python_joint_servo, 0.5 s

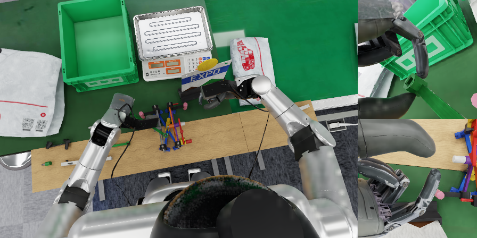R joints -49 -26 51 -71 -27 55 16, 376 -110 207, -70 55 -45, 69 38 -61, 18, tips 64 141 101, 66 140 131, 26 100 80, 23 99 84, 8 124 87. L joints -25 12 -32 -96 -69 -55 12, 403 181 135, 8 17 -98, -95 31 -2, 17, tips 38 -136 106, 22 -134 144, -11 -109 87, -17 -111 85, -26 -133 88. Camera 155 10 1008, 22 -3 -98, -13 -99 0
right.servo_j([-0.863, -0.458, 0.889, -1.246, -0.470, 0.953, 0.284])
right.gripper.move(0.018)
right.move_thumb(0.064, 0.141, 0.101)
right.move_index(0.066, 0.140, 0.131)
right.move_middle(0.026, 0.100, 0.080)
right.move_ring(0.023, 0.099, 0.084)
right.move_little(0.008, 0.124, 0.087)
left.servo_j([-0.440, 0.206, -0.566, -1.672, -1.204, -0.963, 0.211])
left.gripper.move(0.017)
left.move_thumb(0.038, -0.136, 0.106)
left.move_index(0.022, -0.134, 0.144)
left.move_middle(-0.011, -0.109, 0.087)
left.move_ring(-0.017, -0.111, 0.085)
left.move_little(-0.026, -0.133, 0.088)

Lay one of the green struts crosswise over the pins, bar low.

right.gripper.move(0.022)
right.move_thumb(0.064, 0.142, 0.100)
left.servo_j([-0.735, 0.131, -0.905, -1.473, -1.213, -0.915, 0.008])
left.gripper.move(0.000)
